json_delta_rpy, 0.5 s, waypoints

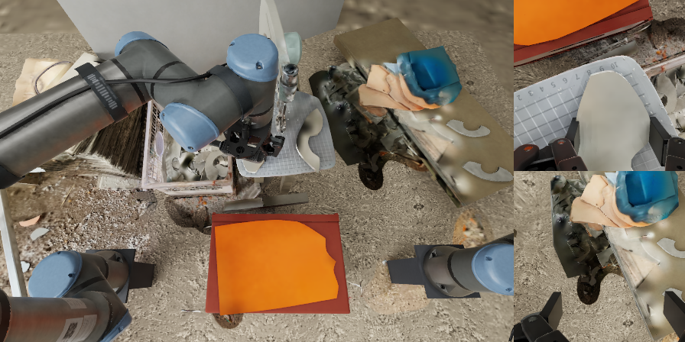R 371 -608 540, 50 2 -87, 1 -100 -2, 88. L 285 70 400, 0 1 -100, 30 95 1, 61. Camera -9 68 967, 40 -1 -92, -1 -100 0

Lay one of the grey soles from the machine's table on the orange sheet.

{"right": {"position": {"x": 13.9, "y": -21.1, "z": -27.8}, "rotation": {"roll": 0.1, "pitch": 1.9, "yaw": 5.2}, "grip": 0.96}, "left": {"position": {"x": -3.6, "y": 0.1, "z": 24.4}, "rotation": {"roll": 0.0, "pitch": 0.1, "yaw": 0.3}, "grip": 0.24}}
